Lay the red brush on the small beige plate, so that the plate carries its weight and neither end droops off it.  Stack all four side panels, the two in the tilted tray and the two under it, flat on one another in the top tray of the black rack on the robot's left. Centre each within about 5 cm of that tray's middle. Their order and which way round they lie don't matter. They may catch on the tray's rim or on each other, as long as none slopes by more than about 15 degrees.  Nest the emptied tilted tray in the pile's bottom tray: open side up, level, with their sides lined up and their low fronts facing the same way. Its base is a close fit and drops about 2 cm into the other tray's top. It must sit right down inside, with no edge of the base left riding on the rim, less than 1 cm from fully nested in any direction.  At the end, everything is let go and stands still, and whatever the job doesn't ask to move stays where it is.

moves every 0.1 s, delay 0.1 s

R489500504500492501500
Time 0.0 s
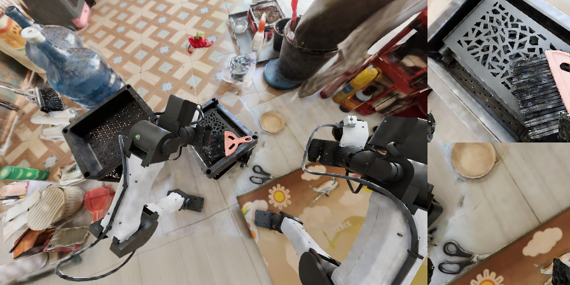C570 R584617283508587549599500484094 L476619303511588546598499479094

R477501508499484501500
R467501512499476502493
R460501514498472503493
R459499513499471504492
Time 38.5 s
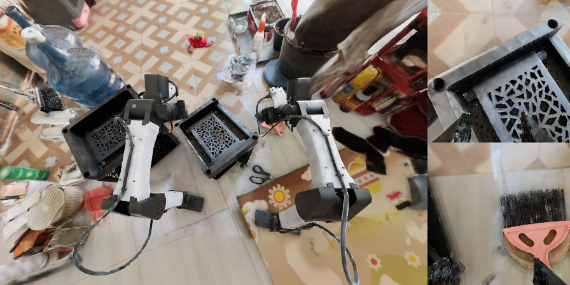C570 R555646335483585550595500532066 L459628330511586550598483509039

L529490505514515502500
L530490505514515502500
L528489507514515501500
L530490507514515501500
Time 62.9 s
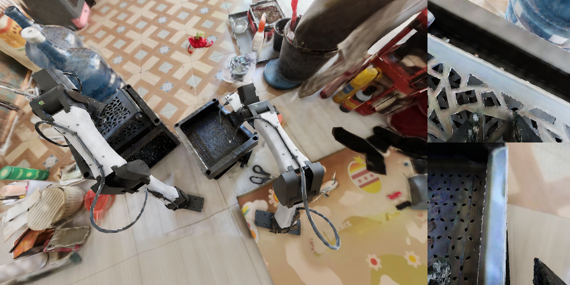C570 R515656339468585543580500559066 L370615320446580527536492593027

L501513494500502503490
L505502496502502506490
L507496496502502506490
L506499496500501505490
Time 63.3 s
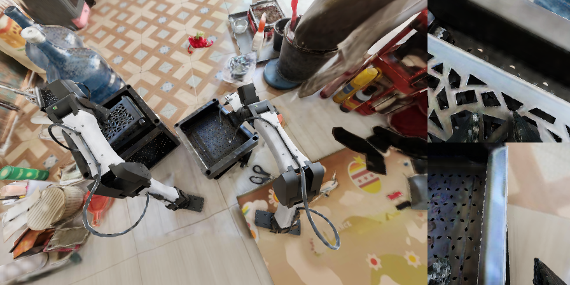C570 R515656339468585543580500559066 L368624319446581525536495593027

L505501496499501505490
L506502495499501505490
L508501494499501505490
L508502494498501504490
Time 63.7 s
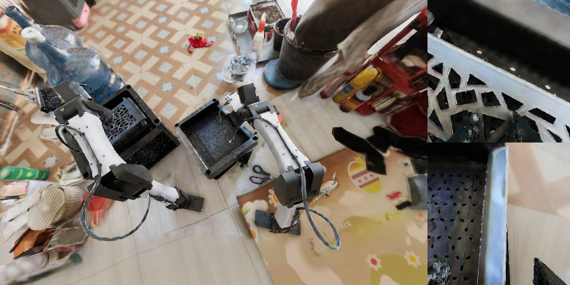C570 R515656339468585543580500559066 L368626320443579524536497593027

L508502494498501502490
L508501494
L508501493
L509501493
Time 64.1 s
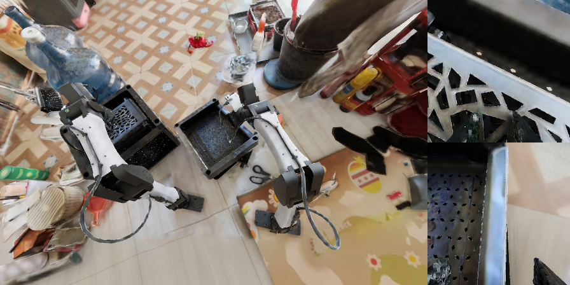C570 R515656339468585543580500559066 L368627320441577524536499593027

L509500492
L509500492
L509500492
L510500492
L510500492
L510500492
L509500492
L509500492
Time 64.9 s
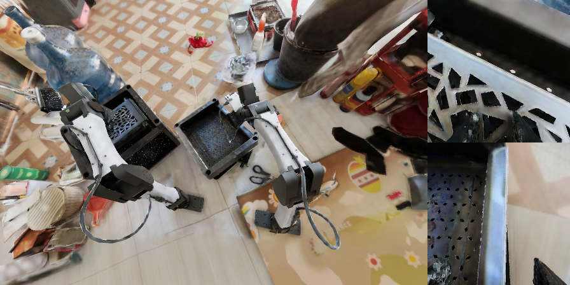C570 R515656339468585543580500559066 L368627320440577524536499593027

L509500493
L508500493
L508500493
L509500493
L509500493
L509500493
L508500493
L508500493
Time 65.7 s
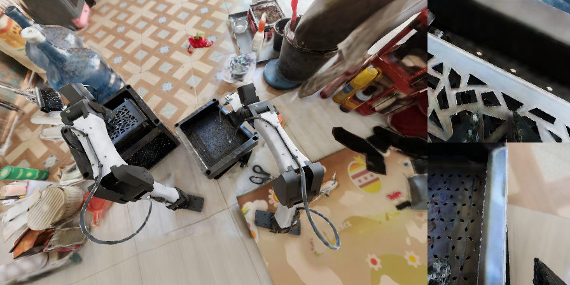C570 R515656339468585543580500559066 L368627320440577524536499593027

L508500494
L507500494
L507500494
L507500494
L507500495
L507500495
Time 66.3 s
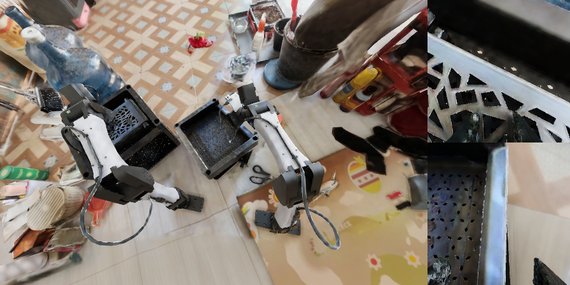C570 R515656339468585543580500559066 L368627320440577524536499593027

L506500495
L506500495
L506500495
L506500496
L505500496
L505500496
L505500496
L505500496
L505500496
L504500496
L504500497
L504500497
L504500497
L504500497
L504500497
L504500497
L503500497
R501508499500501499500 L503500498499500499514
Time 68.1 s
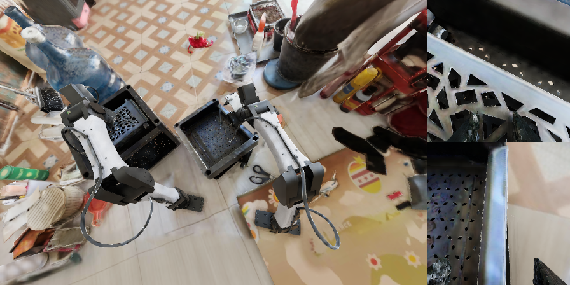C570 R515656339468585543580500559066 L369627319441577524537499593027

R501515498 L503500498499500499513
R502520497 L502485498499500499512
R503521497 L502470499
R503516500 L501456500
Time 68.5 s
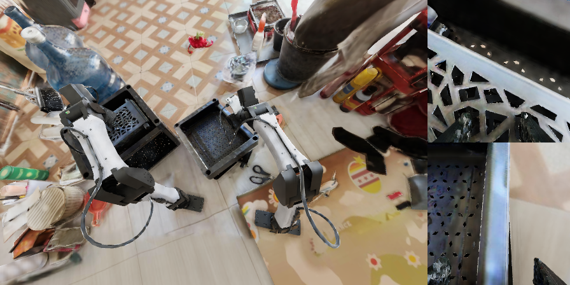C570 R515661338469586540581501559066 L370624318441577524537499593039

R502508503504502500500 L500474502
R502506503504501500500 L502490502495501497500
R502507503505501500500 L504497503494501497500
R503510502504501500500 L503485506497502500500
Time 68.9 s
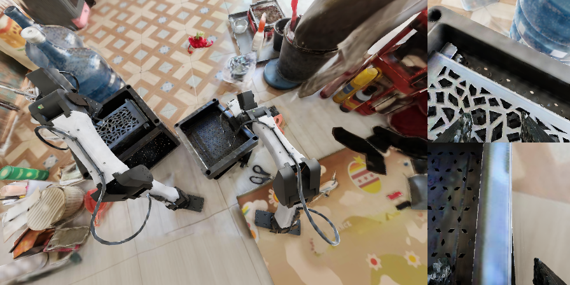C570 R516666337470587540581502559066 L370607318437572529537495593039

R503507501504501500500 L515484509499505501500
R502498504505501500500 L526491511498508500500
R501494504505501500500 L535500514496510499500
R501493504505501500500 L525500510497507499500
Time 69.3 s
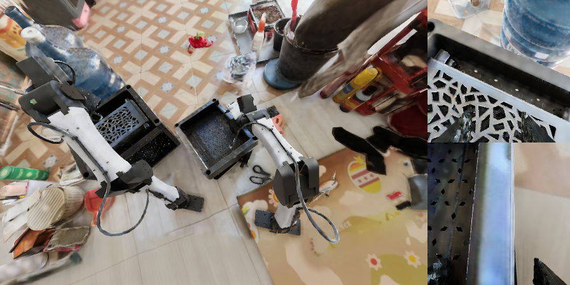C570 R516669336470587539581502559066 L376600321437570534543494590039

R502494503504501500460 L526497508498507500500
R502494502504501500460 L530496507498508500500
R502495502504501500460 L538495509498510500500
R502495501503501499470 L532497507498509499500
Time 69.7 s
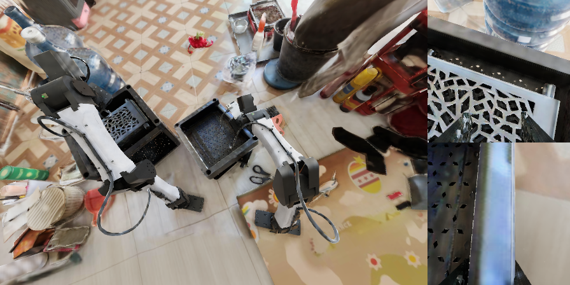C570 R516669337469586540581502559030 L386600326442572538551496586039

R502483502503501499471 L531499507498508499500
R503471502504501500471 L532501508498508499500
R503459502504501500490 L538500511498510500500
R502459502504500500490 L532500508499508500500
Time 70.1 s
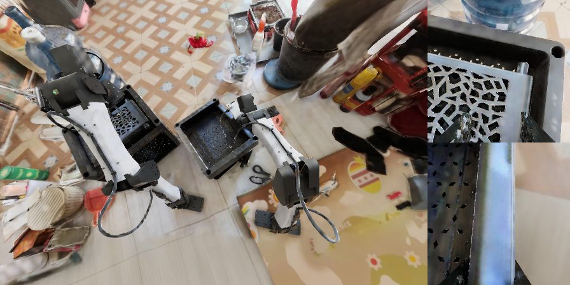C570 R516668336470587539581501558030 L398600329447573544561497579039

R499451503505500501490 L530504506498508499500
R498448502505499501490 L531507505497508499500
R499444501505499502490 L537508509496509499500
R499453500505499502490 L531507508497508499500
